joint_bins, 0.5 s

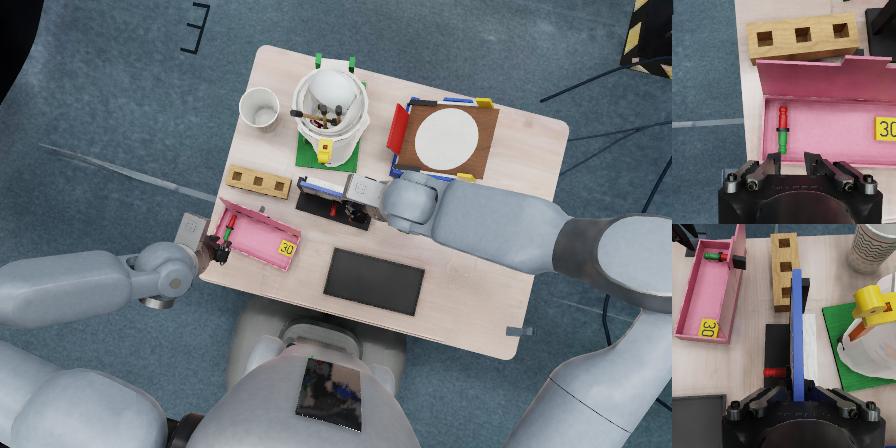R joints 36 73 -107 100 80 -21 -4, 375 44 120, 1 37 -93, 100 -4 0, 8. L joints 6 -9 82 -127 -102 15 -43, 216 287 69, 19 -4 -98, -11 -99 2, 26. Camera 273 36 1138, 4 1 -100, 26 -97 0

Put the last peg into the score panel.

128 128 128 128 128 128 128 0 130 126 130 129 132 125 126 65
